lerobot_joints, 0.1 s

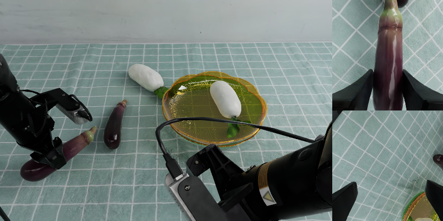R joints 58 79 -51 0 37 -72, 171 -15 144, 23 39 -89, 71 55 43, 101. L joints 5 103 -64 -16 55 59, 324 274 61, 0 -19 -98, -71 -69 13, 40. Camera 1 46 521, 70 0 -71, 0 -100 -1
{"right_j1.pos": 57.7, "right_j2.pos": 79.1, "right_j3.pos": -50.6, "right_j4.pos": 0.2, "right_j5.pos": 36.8, "right_j6.pos": -72.2, "right_grip.pos": 99, "left_j1.pos": 5.2, "left_j2.pos": 102.7, "left_j3.pos": -63.9, "left_j4.pos": -16.1, "left_j5.pos": 55.5, "left_j6.pos": 59.3, "left_grip.pos": 39}

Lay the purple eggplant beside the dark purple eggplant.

{"right_j1.pos": 57.7, "right_j2.pos": 79.1, "right_j3.pos": -50.6, "right_j4.pos": 0.2, "right_j5.pos": 36.8, "right_j6.pos": -72.2, "right_grip.pos": 100, "left_j1.pos": 3.9, "left_j2.pos": 105.4, "left_j3.pos": -69.5, "left_j4.pos": -15.5, "left_j5.pos": 57.3, "left_j6.pos": 51.4, "left_grip.pos": 0}
